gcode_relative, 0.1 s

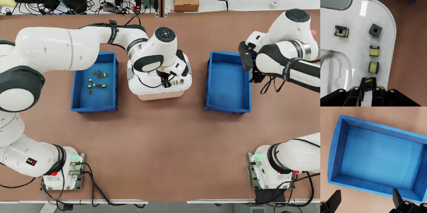R 373 -393 240, 1 0 -100, 99 11 1, 90. L 359 7 175, 0 0 -100, -97 -25 0, 16. Camera -87 23 1040, 35 0 -94, 0 -100 -1

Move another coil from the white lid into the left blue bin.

T2 G91 G1 X0.7 Y12.9 Z14.5 A0.1 B-0.1 C-0.3 S0.0
